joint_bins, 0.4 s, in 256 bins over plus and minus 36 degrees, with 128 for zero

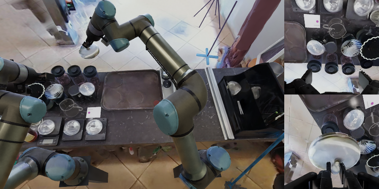R joints 123 -54 44 -111 -74 -24, 595 263 418, 26 51 -82, -89 45 0, 19. L joints 73 -126 112 -103 -82 -16, 372 448 415, 46 1 -89, -2 100 0, 88. Camera -103 1 1059, 50 -3 -87, -5 -100 0

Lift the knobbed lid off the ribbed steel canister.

128 128 128 128 127 127 0 128 128 128 128 128 128 255
